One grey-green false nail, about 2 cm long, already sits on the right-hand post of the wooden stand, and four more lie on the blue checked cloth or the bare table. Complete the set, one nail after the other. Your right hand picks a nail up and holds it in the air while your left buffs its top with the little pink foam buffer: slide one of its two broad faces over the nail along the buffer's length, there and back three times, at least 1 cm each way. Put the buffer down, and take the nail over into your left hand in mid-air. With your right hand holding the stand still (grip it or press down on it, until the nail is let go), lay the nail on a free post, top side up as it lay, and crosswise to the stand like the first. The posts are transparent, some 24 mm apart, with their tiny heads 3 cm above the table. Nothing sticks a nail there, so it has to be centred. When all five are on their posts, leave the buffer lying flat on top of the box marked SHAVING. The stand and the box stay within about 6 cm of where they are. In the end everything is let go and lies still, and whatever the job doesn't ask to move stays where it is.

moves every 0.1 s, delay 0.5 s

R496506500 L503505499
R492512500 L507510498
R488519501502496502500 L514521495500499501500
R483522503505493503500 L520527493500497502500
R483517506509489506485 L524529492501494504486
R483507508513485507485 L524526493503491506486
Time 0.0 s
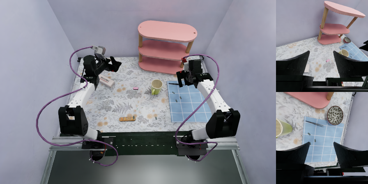C559 R582694385508576565597478514091 L461666409555511583583477449091

R484495511515484508489 L518518496505489506489
R485488513517483509484 L516516497505487508486
R487489513517482509485 L514516498505485509487
R488492511515483508489 L513516499505486508491
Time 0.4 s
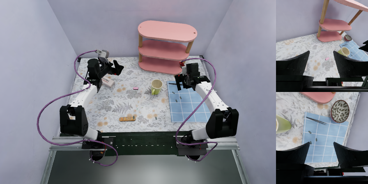C559 R580703383506579562596479517089 L466676407554517582583476450090

R487494509514481509485 L514522499503485509493
R486493510514480509486 L512527500501484509494
R487492510514481509489 L511526501501484509495
R486492508514480510485 L512528499501484509500
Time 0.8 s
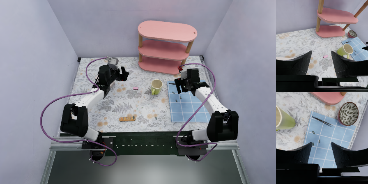C559 R577708382491574567595485528062 L475687403546524586589481458065

R484493508514479510485 L512528499500484508500
R485493507513481510489 L510525500500484506500
R485497507512479510491 L510525499500485505500
R485500506511478511492 L509519501501486503500
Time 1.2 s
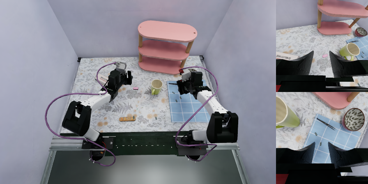C559 R575711382478569569592491539049 L482696401537529589593488466059

R486502505509480510494 L508510504503488501500
R485505503509480510500 L508505505504490499500
R484504503509480510500 L507499508505491497500
R486504503509481510500 L507495508505493496500
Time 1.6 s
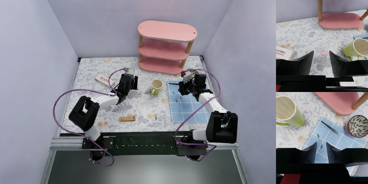C559 R574712383462561570586496551033 L488708398524536590597498475059

R489505502507485508500 L507494508505495496500
R490502501507489505500 L507493508505496495500
R490501501507492503500 L507492508506497495500
R491501501506494502500 L507493508505497495500
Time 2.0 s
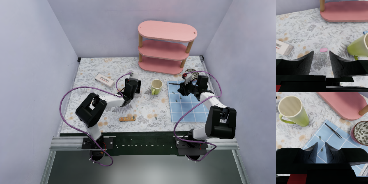C559 R572715384447554565578501562027 L490717396514541590598504483059

R493503501505496502500 L506494507505498495500
R494505501504496502500 L505496506504498496500
R494504501503496502500 L505495506504498496500
R494501501503496502500 L504495505504498496500
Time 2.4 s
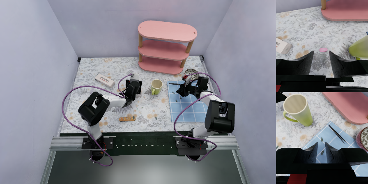C559 R570719384437549561571504570027 L491720396511540591599505486059

R495498501503496502500 L503494504504498497500
R495496501503496502500 L503492504504498496500
R494496500503496502500 L503493503503498497500
R495497500503497501500 L502494503503499497500
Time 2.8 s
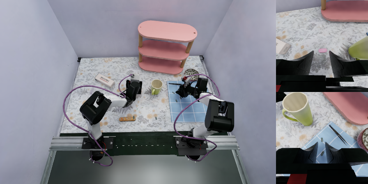C559 R570721384437548561571503570027 L492721396511539591599504487059

R495497500503497501500 L502494503503499497500
R495497500503497501500 L502494503503499497500
R495497500502497501500 L502495502502499498500
R495496500502497501500 L502495502502499498500
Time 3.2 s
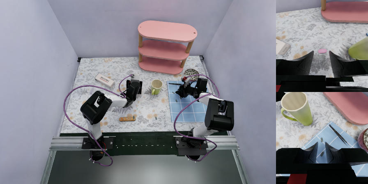C559 R570722384437547561571503571027 L492721397511538592599503487059

R495496500502497502500 L502496502502499498500
R495497500502497501500 L502496502502499498500
R495497500502497501500 L502496502502499498500
R495497500502497501500 L502495502502499498500
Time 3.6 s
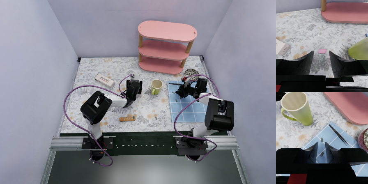C559 R570722384437547561571503571027 L492720397511538592599503487059

R495496500502497502500 L502496502502499498500
R495497500502497501500 L501496502502499498500
R495496500502497501500 L501496502502499498500
R495497500502497501500 L501496502502499498500
R495497500502497501500 L501496502502499498500
R495497500502497501500 L501496502
R495497500502497501500 L501497502
R495497500502497501500 L501497501
R496497500502497501500 L501498501
R496497500502498501500 L501498501
R498498500 L501498501
L501498501
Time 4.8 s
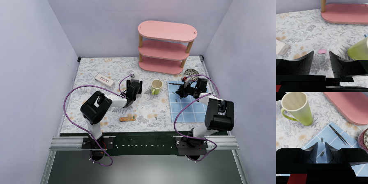C559 R569722384437547561571503571027 L492720397511537592599502487059

L501498501
hold
hold
hold
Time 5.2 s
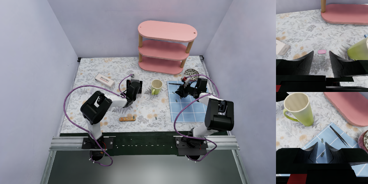C559 R569721384435546561569502572027 L492720397511537592599502487059

hold
hold
hold
R499503502500499500500 L500503501500499500500
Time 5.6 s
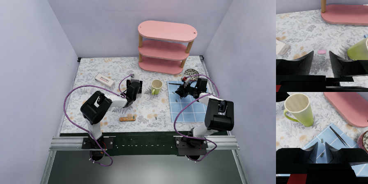C559 R569721384435545561569502572027 L493720397511536593599502488059

R498506503 L500506502
R498508504500498500500 L500509503500498500500
R498510505500497500500 L500509504
R498509505500497500500 L501506504500497500500
R498507506501497500500 L501504505501497499500
R498504508501497499500 L502502506501497499500
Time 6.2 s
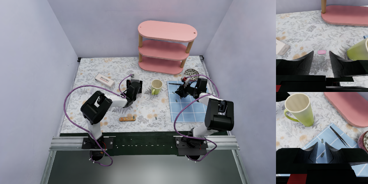C559 R568721384435545561569502573027 L493720398510536593599501489059

R498502509502497499500 L503501507502497498500
R499502509502497499500 L503499508502497498500
R501499509503498500500 L503498508502497498500
R502497510504499500500 L503497507502498499500
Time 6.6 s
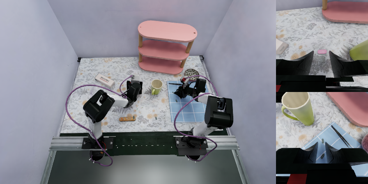C559 R567725384433546558567504574027 L492725398508537592600503491059

R502495510504499499500 L503497506
R502495510503500499500 L503497504
R502496508 L503497504
R502496508 L503496504
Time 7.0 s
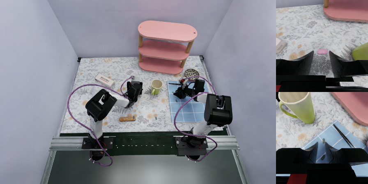C559 R567728384432547556565505576027 L492727398506538592600503493059

R502495508 L502495504
R502495508 L502495503
R502496508 L502494503
R502496508 L502495503
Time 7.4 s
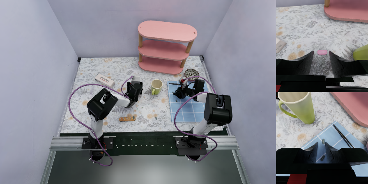C559 R566728385431546556565504576027 L492728399504537593600503494059

R502496508 L502495503
R502496508 L502495503
R502496508 L502495503
R502495507 L502495503
R502495506 L502495503
R501497503 L502496502
L501498501
hold
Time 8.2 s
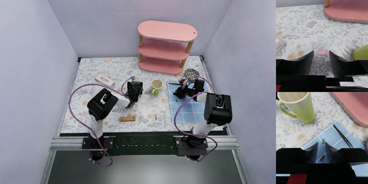C559 R567728385431546556565504576027 L492728399504537593600502494059

hold
hold
R501502501 L500503500
R501505501 L499505500
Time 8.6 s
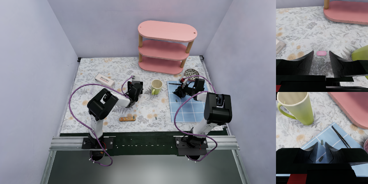C559 R567727386431545557565503576027 L493727400505536593600502494059

R501507501 L499508499
R501509500 L499509499
R501509500 L499509499
R501509499 L499510499
R501510498 L499510498
R500511497 L498510498
R500511496 L498509497
R500511495 L498509497
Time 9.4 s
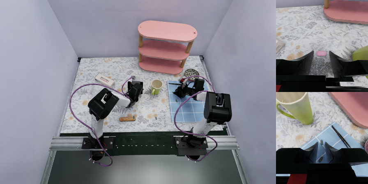C559 R567728387431545557565503576027 L493728400505536593600502495059

R500511494 L497509497
R500511493 L497509497
R499511492 L496508496
R499510492 L496507496
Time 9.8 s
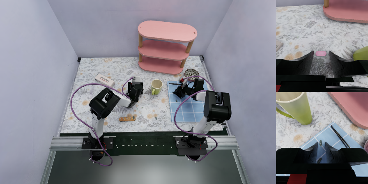C559 R567729388431545557565501576027 L494730401505536593600501495059

R499510491 L496507496
R499510491 L496507496
R499510491 L496508496
R499510490 L496508496
